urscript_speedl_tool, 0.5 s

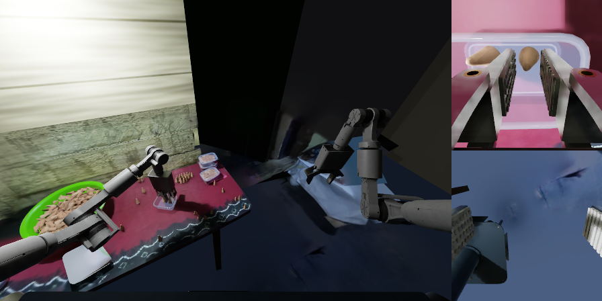R 416 530 459, 1 100 3, 100 -1 0, 81. L -295 700 484, 0 100 -1, 99 0 -12, 20. Base. Camera 728, 0 61 79, 100 0 0

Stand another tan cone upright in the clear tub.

speedl(in_tool([0.000, 0.000, 0.000, 0.00, 0.00, 0.00]), a=5) # right
rq_move(0) # right
speedl(in_tool([-0.005, 0.001, -0.074, 0.00, -0.02, 0.02]), a=5) # left
rq_move(181) # left
set_base([0.000, 0.000, 0.000])
